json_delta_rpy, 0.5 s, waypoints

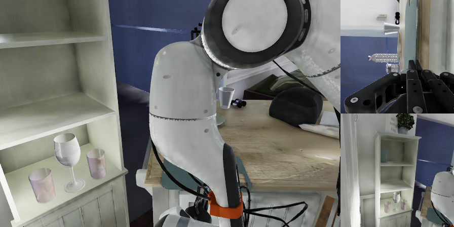R 372 -6 3, 38 -92 0, 0 0 -100, 4. Camera 87 479 496, 61 -68 -40, -74 -67 0

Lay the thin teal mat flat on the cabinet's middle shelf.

{"arm": {"position": {"x": -0.1, "y": 0.7, "z": 30.5}, "rotation": {"roll": -0.1, "pitch": -0.1, "yaw": -0.1}, "grip": 0.00}}
